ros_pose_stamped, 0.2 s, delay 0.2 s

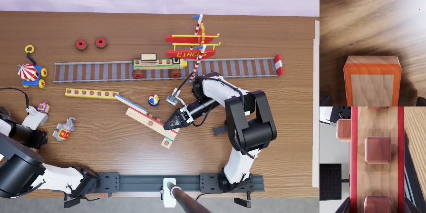R 191 -25 143, -48 85 -22, 21 -13 -97, 31. L 165 480 17, 0 -1 -100, -29 -96 0, 63. Camera 40 21 912, 28 -2 -96, 0 -100 2
right_pose: {position: {x: 0.1913, y: -0.0250, z: 0.1435}, orientation: {x: -0.741, y: -0.243, z: 0.122, w: 0.614}}
right_gripper: {position: 0.0313}
left_pose: {position: {x: 0.1655, y: 0.4804, z: 0.0174}, orientation: {x: 0.989, y: -0.149, z: 0.001, w: 0.002}}
left_gripper: {position: 0.0632}

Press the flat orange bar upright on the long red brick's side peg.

right_pose: {position: {x: 0.1915, y: -0.0250, z: 0.1433}, orientation: {x: -0.741, y: -0.244, z: 0.121, w: 0.614}}
right_gripper: {position: 0.0000}
left_pose: {position: {x: 0.1666, y: 0.4814, z: 0.0154}, orientation: {x: 0.990, y: -0.144, z: 0.003, w: 0.002}}
left_gripper: {position: 0.0625}
